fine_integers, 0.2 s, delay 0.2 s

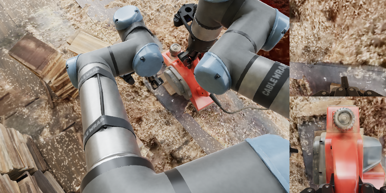R 554 91 166, -1 -1 -100, 43 -90 0, 33. L 523 218 66, -23 -25 -94, 82 48 -32, 0. Camera 194 281 811, 37 -3 -93, -9 -100 0
55384,9116,16576,30599,6967,-191,3278,52333,21807,6558,-14791,-26348,5097,0

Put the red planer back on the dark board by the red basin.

53492,6836,17156,30752,6334,-58,17,52336,21802,6558,-14793,-26346,5095,0
